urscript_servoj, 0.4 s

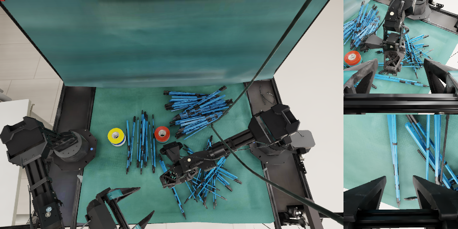R joints 18 25 -2 4 57 86, -168 -5 84, -10 14 -98, 34 -92 -17, 35. L joints -60 12 -16 64 94 -88, -258 96 365, 49 -76 -43, -84 -54 1, 70. Camera -287 19 980, 43 -2 -90, -4 -100 0
servoj([0.3180, 0.4368, -0.0408, 0.0625, 0.9936, 1.5012]) # right
rq_move(127) # right
servoj([-1.0508, 0.2060, -0.2806, 1.1250, 1.6369, -1.5355]) # left
rq_move(1) # left

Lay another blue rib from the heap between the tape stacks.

servoj([0.3313, 0.4461, -0.0660, 0.0475, 1.0088, 1.5183]) # right
rq_move(131) # right
rq_move(0) # left
